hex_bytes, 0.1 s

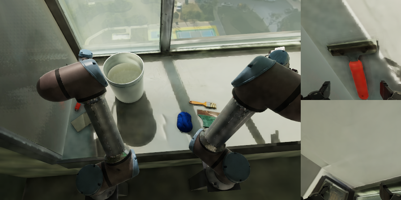R 729 840 646, 60 72 34, -68 25 69, 87. L -507 1058 644, -37 86 -36, 89 21 -40, 88. Camera 1121, -2 88 48, 100 2 0

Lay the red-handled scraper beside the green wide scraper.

800800800800800800000800800800800800800000
